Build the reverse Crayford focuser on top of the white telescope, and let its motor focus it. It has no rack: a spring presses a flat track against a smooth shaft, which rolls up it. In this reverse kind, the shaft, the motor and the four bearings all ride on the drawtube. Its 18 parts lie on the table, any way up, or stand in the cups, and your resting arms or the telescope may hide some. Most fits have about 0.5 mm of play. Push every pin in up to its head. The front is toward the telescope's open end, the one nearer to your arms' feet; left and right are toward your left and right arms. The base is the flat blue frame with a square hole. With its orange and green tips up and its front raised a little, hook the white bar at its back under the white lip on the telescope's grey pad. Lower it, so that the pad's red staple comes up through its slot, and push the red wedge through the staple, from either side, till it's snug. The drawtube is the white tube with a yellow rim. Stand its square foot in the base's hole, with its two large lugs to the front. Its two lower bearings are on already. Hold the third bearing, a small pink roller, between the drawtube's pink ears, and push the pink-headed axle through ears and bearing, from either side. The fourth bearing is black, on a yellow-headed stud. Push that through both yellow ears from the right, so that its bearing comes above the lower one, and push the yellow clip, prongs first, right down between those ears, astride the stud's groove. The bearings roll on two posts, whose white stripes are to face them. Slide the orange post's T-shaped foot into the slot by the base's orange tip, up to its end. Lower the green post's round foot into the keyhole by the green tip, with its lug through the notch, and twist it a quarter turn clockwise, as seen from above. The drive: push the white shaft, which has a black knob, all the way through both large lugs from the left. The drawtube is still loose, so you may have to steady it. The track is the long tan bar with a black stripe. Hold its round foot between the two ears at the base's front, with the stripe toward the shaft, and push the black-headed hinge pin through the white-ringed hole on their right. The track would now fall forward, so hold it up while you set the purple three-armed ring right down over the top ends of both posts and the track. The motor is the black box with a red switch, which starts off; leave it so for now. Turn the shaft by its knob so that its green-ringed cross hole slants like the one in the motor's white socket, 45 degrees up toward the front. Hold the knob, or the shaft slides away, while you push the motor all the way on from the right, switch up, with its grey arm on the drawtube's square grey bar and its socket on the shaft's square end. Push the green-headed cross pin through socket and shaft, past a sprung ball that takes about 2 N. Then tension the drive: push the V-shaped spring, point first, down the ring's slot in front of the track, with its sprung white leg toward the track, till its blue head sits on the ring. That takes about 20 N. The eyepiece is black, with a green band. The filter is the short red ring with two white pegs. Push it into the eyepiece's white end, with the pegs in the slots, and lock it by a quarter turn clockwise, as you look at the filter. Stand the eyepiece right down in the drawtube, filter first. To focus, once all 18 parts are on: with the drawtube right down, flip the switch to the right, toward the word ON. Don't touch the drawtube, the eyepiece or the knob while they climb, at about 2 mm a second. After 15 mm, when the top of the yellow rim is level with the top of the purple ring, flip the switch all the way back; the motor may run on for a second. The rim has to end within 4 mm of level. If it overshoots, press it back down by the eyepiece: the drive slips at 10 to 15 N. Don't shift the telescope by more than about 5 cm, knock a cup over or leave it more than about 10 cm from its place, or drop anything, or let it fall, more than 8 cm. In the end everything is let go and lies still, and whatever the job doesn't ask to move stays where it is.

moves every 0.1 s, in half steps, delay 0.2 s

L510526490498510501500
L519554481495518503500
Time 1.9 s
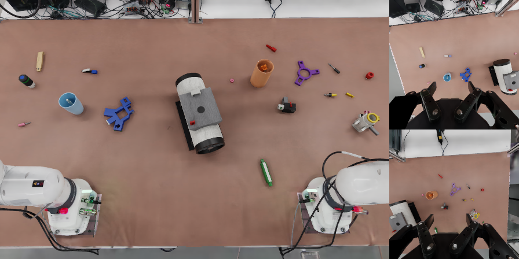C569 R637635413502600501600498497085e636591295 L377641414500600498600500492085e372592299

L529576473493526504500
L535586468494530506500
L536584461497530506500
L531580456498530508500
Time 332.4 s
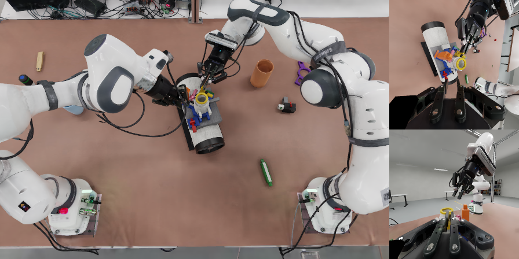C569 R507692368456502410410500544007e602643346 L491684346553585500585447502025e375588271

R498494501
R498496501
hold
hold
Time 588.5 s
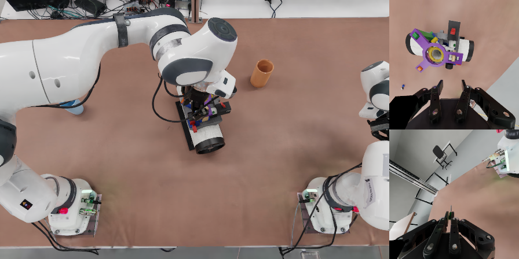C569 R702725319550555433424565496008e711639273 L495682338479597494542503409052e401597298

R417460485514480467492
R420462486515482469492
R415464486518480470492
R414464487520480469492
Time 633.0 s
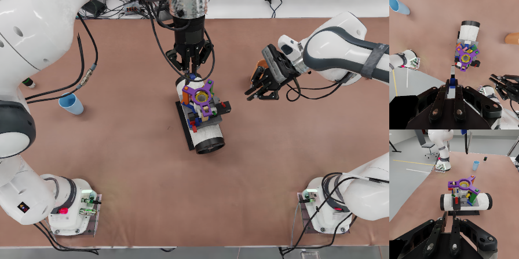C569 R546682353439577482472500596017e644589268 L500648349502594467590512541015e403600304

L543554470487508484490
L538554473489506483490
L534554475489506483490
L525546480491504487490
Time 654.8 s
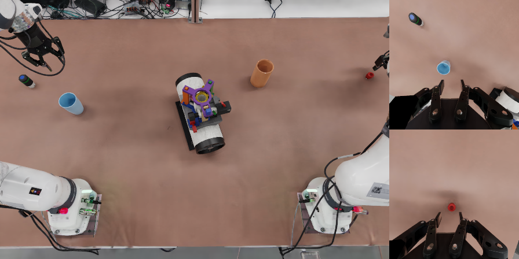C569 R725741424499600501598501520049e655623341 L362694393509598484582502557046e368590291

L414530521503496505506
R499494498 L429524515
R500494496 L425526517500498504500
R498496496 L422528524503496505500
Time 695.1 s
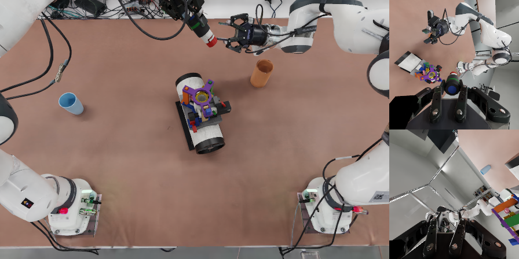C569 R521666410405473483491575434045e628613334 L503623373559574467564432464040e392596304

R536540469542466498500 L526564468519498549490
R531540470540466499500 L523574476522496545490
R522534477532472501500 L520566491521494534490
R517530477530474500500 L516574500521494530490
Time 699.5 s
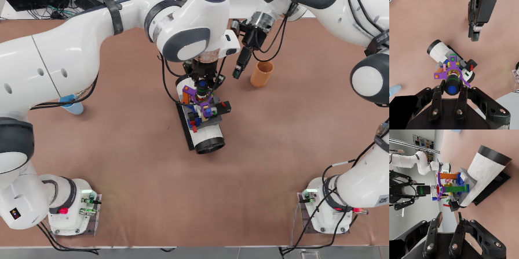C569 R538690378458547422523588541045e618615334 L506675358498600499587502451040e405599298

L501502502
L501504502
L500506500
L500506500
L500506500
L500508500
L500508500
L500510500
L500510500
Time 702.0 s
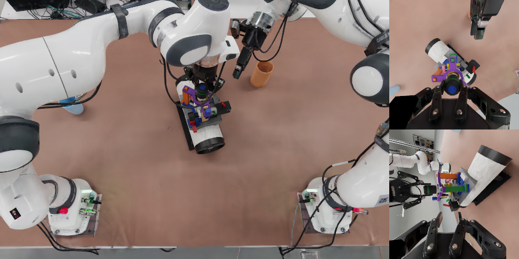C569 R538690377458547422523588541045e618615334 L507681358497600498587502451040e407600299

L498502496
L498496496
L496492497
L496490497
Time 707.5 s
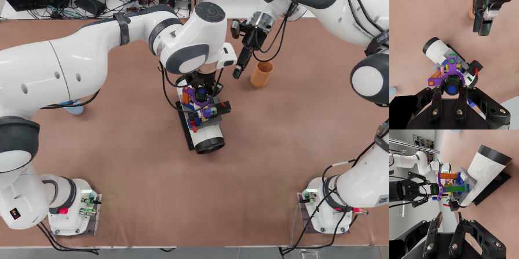C569 R538690377458547422523588541045e618615334 L506687358497600499587502451043e406600298

L504476503
L505460504
L503434505501498497500
L503408505502496495500
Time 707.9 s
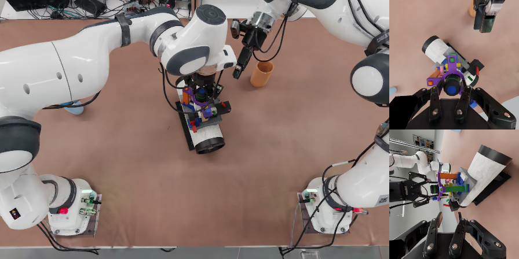C569 R538690377458547422523588541045e618615334 L506689357496600498587503451054e407600298

L497386506501492488500
L488374504499488482500
L463368495498482476500
L440368489497476472500
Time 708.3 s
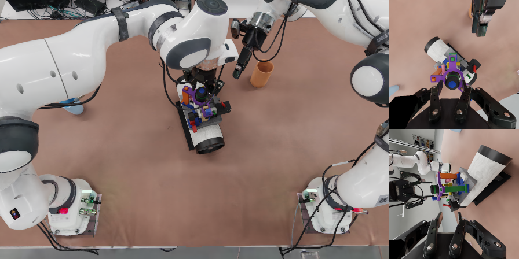C569 R538690377458547422523588541045e618615334 L506681357497600498588502452054e405599298

L415390482497476472500
L396416476497474474500
L393438474498476476500
L392460472498478476500
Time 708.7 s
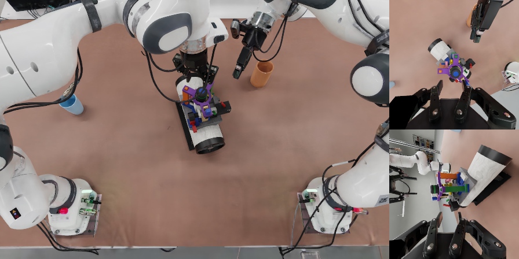C569 R538690377458547422523588541045e618615334 L498665357509600495591490461054e394593292

L393474469498478476500
L394482471500480475500
L394488471500480475500
L394492471503482476500
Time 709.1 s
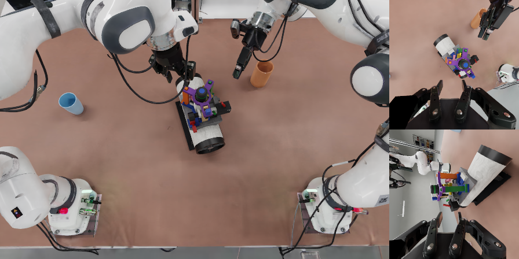C569 R538690377458547422523588541045e618615334 L486662354516598493593483469054e381589284

L394494471503482476500
L395498473503482476500
L396502472505482475500
L397504473505482475500
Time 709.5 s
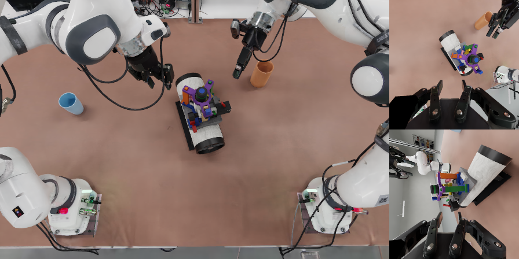C569 R538690377458547422523588541045e618615334 L470664351526596493594473479054e366589273

L400504474504482473500
L407504475504482473500
L421500479505482475500
L433498481507484478500
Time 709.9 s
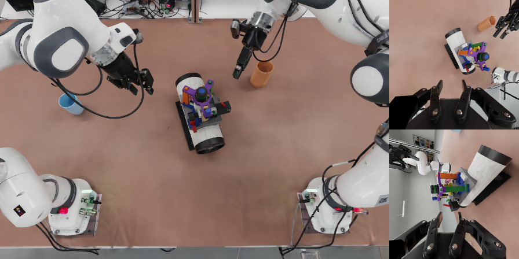C569 R538690377458547422523589541045e618615334 L457668348533594493593466486054e356591265

L451492485508488482500
L460488489508486482500
L468486495506486481500
L471486497506486481500
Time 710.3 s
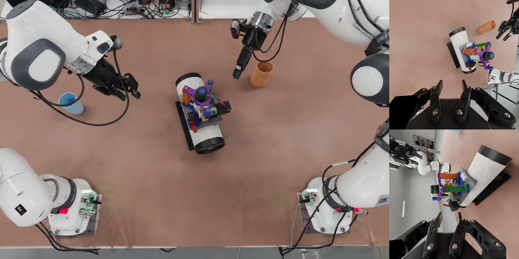C569 R538690377458547422523589541045e618615334 L448671345541591494591459492054e347594257

L472484499507486483500
L474484498507486483500
L476482497507486483500
L474482498507486483500
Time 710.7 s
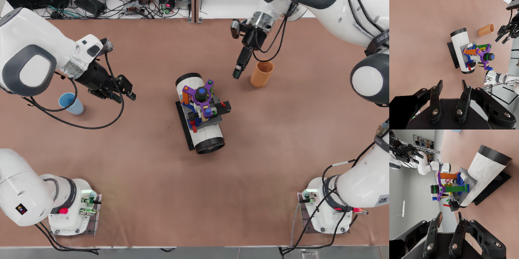C569 R538690377458547422523589541045e618615334 L444672344546589495589454498054e343597252

L477480499509490486500
L482478501510492488500
L489476501510494490500
L493476504509494491500
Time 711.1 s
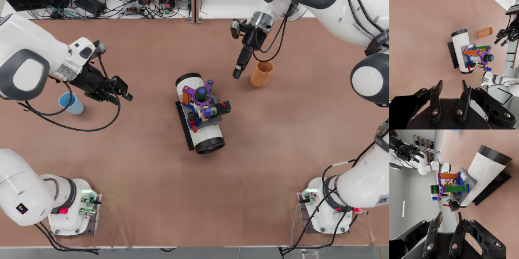C569 R538690377458547422523589541045e618615334 L442673344550587496587450501054e341599250

L494478506510494493500
L494478506510494493500
L493480504508496494500
L495486498507498496500
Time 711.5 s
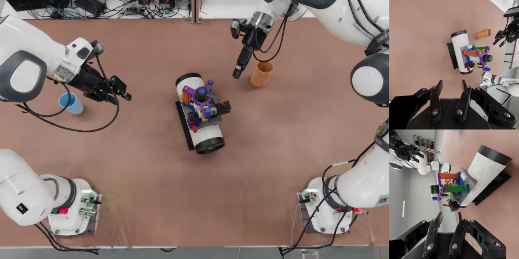C569 R538690377458547422523589541045e618615334 L442672344551586497586449502054e340600248

L498494496
hold
hold
L504504503
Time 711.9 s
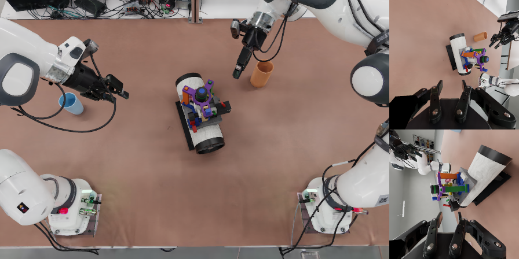C569 R538690377458547422523589541045e618615334 L441669344554584501584446501054e338602245

L502502504
L502502504
L502500504
L502500504
L502500504
L502500504
L502500504
R520476496510510493500 L502500504
R540452490520518482500 L502500504
R556430481528526476500 L502500504
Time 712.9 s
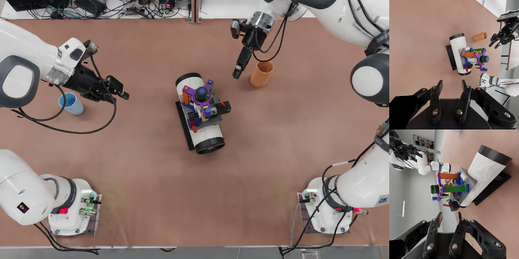C569 R538690378458547422523588541045e619614333 L441670343553585501585447501054e338602244

R569414468534530470500 L502500504
R567414455539532468500 L502500504
R565424447540532465500
R554442444540532465494
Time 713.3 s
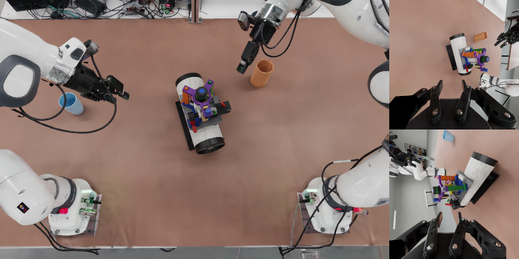C569 R542681378453557433536582545045e622605322 L441670344553585501585447501054e339602245

R545454444537530464494
R530468445537530464491
R519474447538528466500
R505484450538528466493
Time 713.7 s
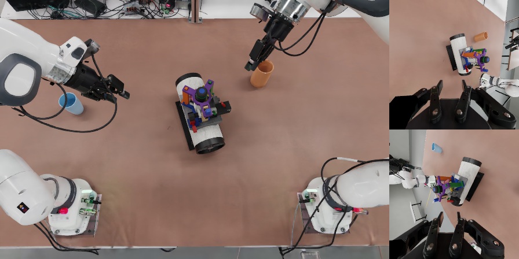C569 R547670372454574452556567549039e627593299 L441670344553585501585447501054e339601245

R499490451538528466500
R490500451538528466493
R482508453541528467500
R472520456541528467494
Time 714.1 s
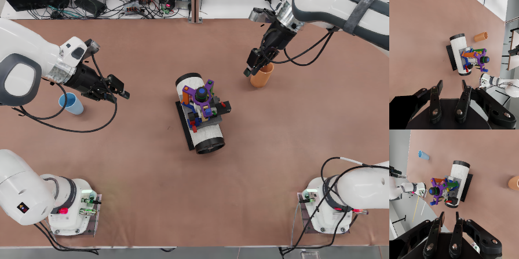C569 R545668365461587471573549548032e629589281 L441670344553585501585447501054e339601245

R464530458540528469500
R461540464539526470500
R460544472536524474500
R465538482531520477500
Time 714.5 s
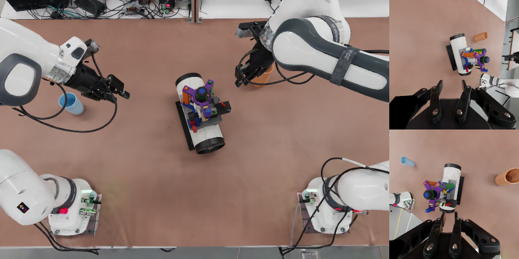C569 R537673357474597494588526541025e628589268 L441670344553585501585447501054e339601245

R470532491525516482500
R478522501522512486500
R481518510519508490500
R481514515516506491500
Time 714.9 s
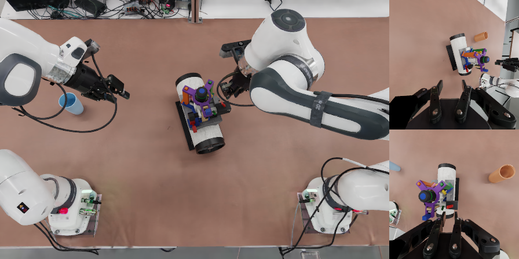C569 R531681351485599507594512533025e626590265 L441670344553585501585447501054e339601245

R482510517514504492500
R482506517512502493500
R483504516511502494500
R483502516511500494500
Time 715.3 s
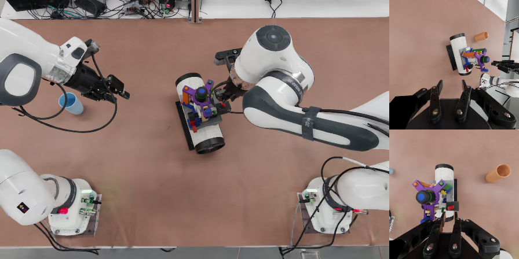C569 R529684350488599512595507530025e625590265 L441670344553585501585447501054e339601245

R482500517511500494500
R482498517511500494500
R482494517508500498500
R484488517506498499500
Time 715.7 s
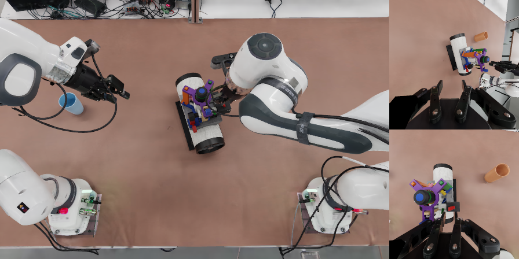C569 R528687350492598515596504527025e624590267 L441670344553585501585447501054e339601245

R486484521506496499500
R489482522506496499500
R489482522506496499500
R488482520506496499500
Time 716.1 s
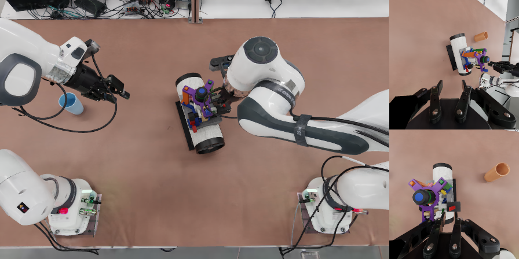C569 R527688349492599515596504527025e623590267 L441670344553585501585447501054e339601245

R489484517
R490490512
R496496505
hold
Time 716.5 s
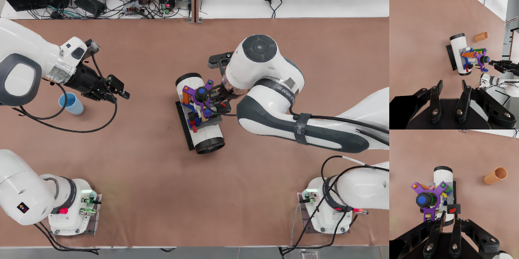C569 R526686352492598518596503528025e623590268 L441670344553585501585447501054e339601245

hold
R504500498
R504500498
R504500498
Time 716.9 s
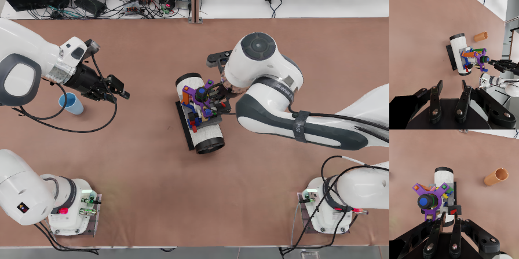C569 R525686352492598518596503529025e623590269 L441670344553585501585447501054e339601245

R504500498
R504500498
R504500498
R504500498
hold
R504514498
R502526499501500502500
R503538501
R501546502499500503500
R497544504
R496540505
R505528509
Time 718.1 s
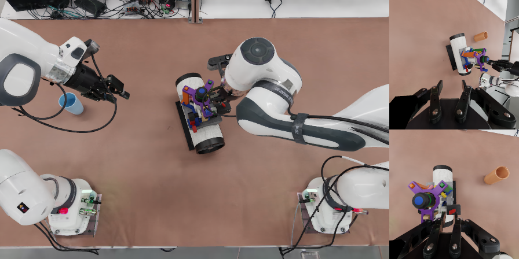C569 R526690352493598517596502528025e622590270 L441670344553585501585447501054e339601245

R516520512
R524512515
R531508515
R535506515503498501500
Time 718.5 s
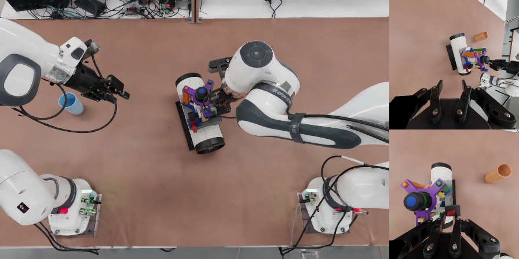C569 R527693352493598516596502528025e622590272 L441670344553585501585447501054e339601245

R544506515
R552506517
R561506520
R556506515
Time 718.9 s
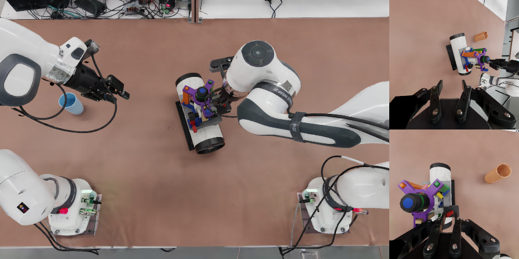C569 R529694353493598517596502528026e622590272 L441670344553585501585447501054e339601245

R542504507
R524498498
R521498498
R521498498
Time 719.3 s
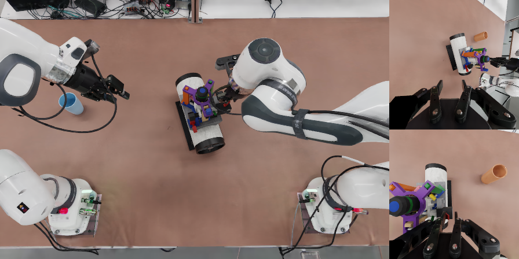C569 R533695356494598517596501527026e623590271 L441670344553585501585447501054e339601245

R515496494
R510496493
R502496492
R495496491500500500500
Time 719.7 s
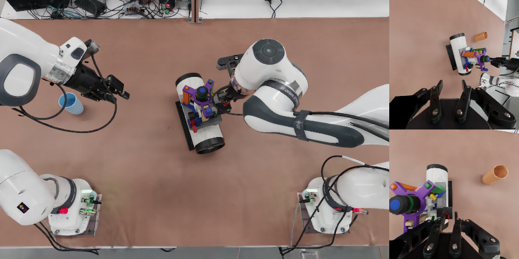C569 R533694356491598517596503528026e623590269 L441670344553585501585447501054e339601245

R490498490
R484498488
R484498488
R484498488
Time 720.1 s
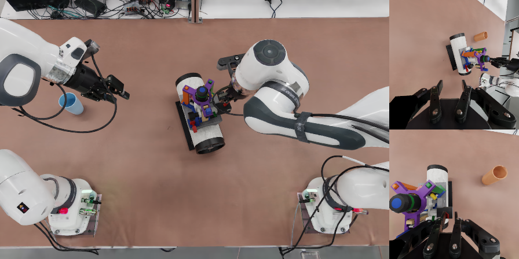C569 R533694355491598518596503528026e624590268 L441670344553585501585447501054e339601245

R484498488
R484500488
R485500490
R487498493
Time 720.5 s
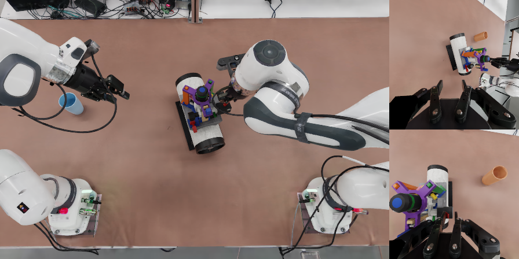C569 R533694355492598518596503529026e624590268 L441670344553585501585447501054e339601245

R488496499
R492496502
R493496504
R493498504
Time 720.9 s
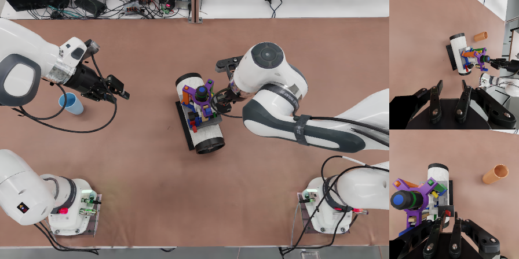C569 R532694354492598518596503528026e624590268 L441670344553585501585447501054e339601245

R495500503
R496504502
R497504504
R497506504
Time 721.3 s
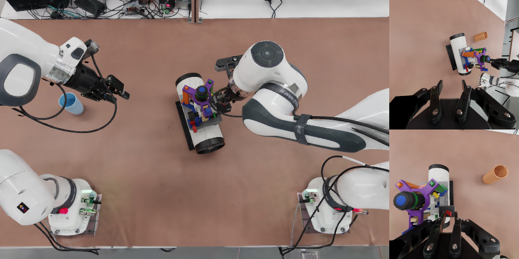C569 R532693354491598518596503528026e624590268 L441670344553585501585447501054e339601245

R497504504
R497504504
R499502503
hold
